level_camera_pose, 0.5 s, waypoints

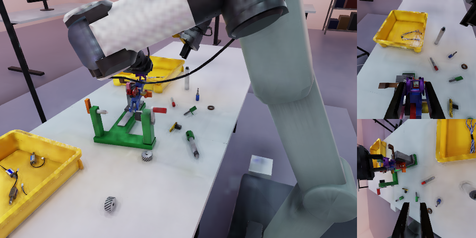R 19 331 1019, -44 79 -42, 31 58 75, 17. L -153 352 893, 11 73 68, 98 3 -19, 36. Camera 538, 0 54 84, 100 1 0
R505583505456579458531558575017 L462588473511573568598503481036

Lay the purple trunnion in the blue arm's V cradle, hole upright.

L462589473512573567598501481000
